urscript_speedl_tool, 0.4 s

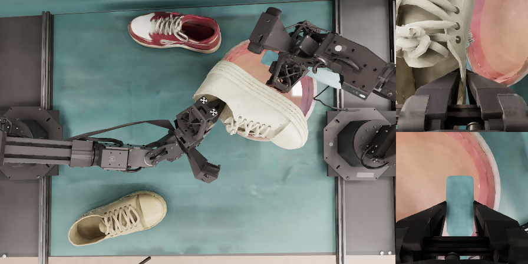R 199 710 196, -15 97 17, 45 -9 89, 31. L 58 655 85, 75 35 55, -22 93 -29, 3. Camera 854, 0 100 3, 100 0 0

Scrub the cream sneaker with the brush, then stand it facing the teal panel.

speedl(in_tool([0.000, 0.002, -0.001, 0.00, 0.00, 0.00]), a=5) # right
rq_move(255) # right
speedl(in_tool([0.000, 0.000, 0.001, 0.00, 0.00, 0.00]), a=5) # left
rq_move(255) # left
